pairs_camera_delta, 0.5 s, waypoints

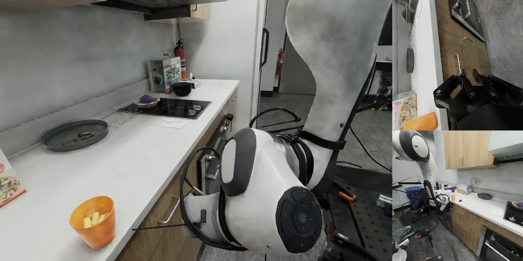R -5 226 511, -36 37 86, 65 76 -5, 29. Camera 577, -4 -90 -44

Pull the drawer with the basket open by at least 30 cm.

position x=-48 y=+16 z=+73 rotation rx=+5.9 ry=-6.5 rz=-0.7 grip=-1
